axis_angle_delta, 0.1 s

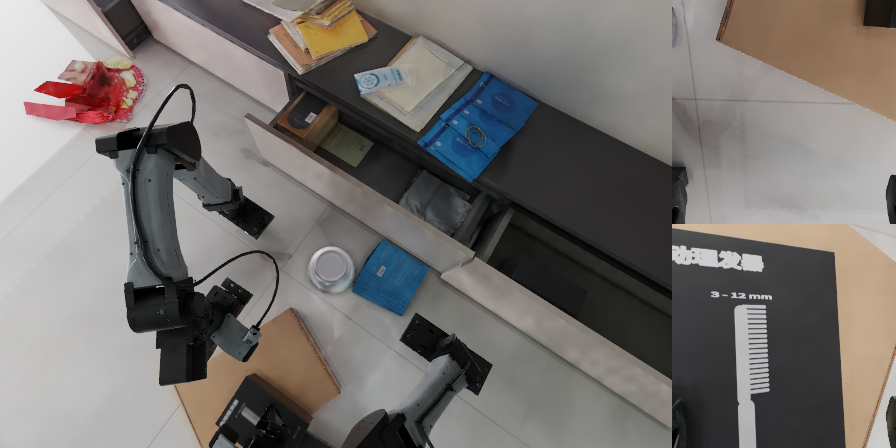R -367 -63 175, 32 42 -85, 93 4 37, 96. L -219 113 277, 0 -8 -100, -100 -5 0, 98. Camera -103 -79 959, 26 18 -95, 57 -82 0

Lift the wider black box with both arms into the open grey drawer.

right position: -1.9 0.0 0.6; rotation: 0.40 0.91 -0.13 3.8; gripper: 9.7
left position: -0.7 -0.2 0.1; rotation: -0.39 0.07 -0.92 1.3; gripper: 9.8
